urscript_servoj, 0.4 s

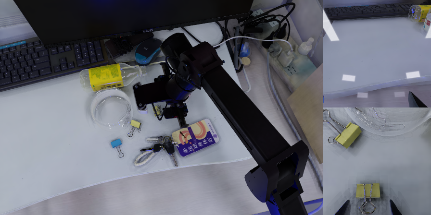R joints 19 144 143 -78 -21 -72, 472 -74 24, 3 40 -92, 100 6 5, 40. L joints -4 3 1 -11 2 -2, 240 289 53, 97 -9 -24, -8 -100 5, 88. Camera 167 -16 764, 38 -7 -92, -20 -98 -1
servoj([0.3374, 2.5177, 2.4958, -1.3541, -0.3683, -1.2653]) # right
rq_move(139) # right
servoj([-0.0706, 0.0570, 0.0152, -0.1834, 0.0342, -0.0381]) # left
rq_move(0) # left

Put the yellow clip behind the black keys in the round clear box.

servoj([0.3478, 2.5086, 2.4357, -1.3084, -0.3888, -1.2546]) # right
rq_move(157) # right
